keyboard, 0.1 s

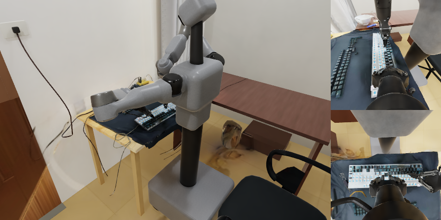R 2 762 1269, 0 100 0, -68 1 -73, 16. L -79 796 1184, 50 76 41, 63 0 -78, 0. Camera 831, 0 53 85, 100 0 0

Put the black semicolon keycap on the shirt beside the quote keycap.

R> d1 f2 x6
